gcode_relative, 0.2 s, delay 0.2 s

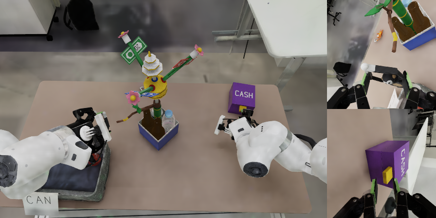R 510 -356 86, 84 -21 -51, 50 -11 86, 33. L 398 186 251, 65 -39 -65, -76 -31 -57, 64. Camera 28 -5 952, 51 -2 -86, -2 -100 0

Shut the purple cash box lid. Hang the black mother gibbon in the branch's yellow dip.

T1 G91 G1 X0.0 Y0.0 Z0.0 A0.0 B0.0 C0.0 S32.9
T2 G91 G1 X-5.0 Y-5.2 Z0.2 A-1.3 B-1.7 C-0.5 S23.1
